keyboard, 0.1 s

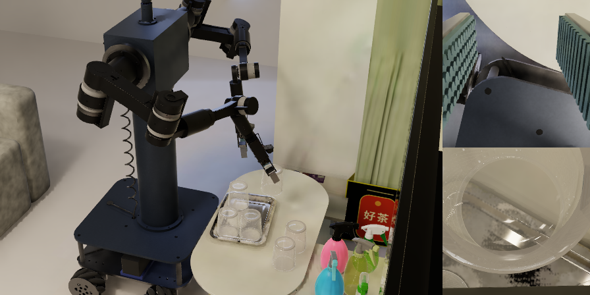R 188 1231 1875, 44 89 13, 29 0 -96, 70. L 93 1274 2113, 12 99 -1, -5 0 -100, 40. Base. Camera 1408, 0 51 86, 100 0 0

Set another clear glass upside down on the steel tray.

R> a15 f3 w12 e1 x4
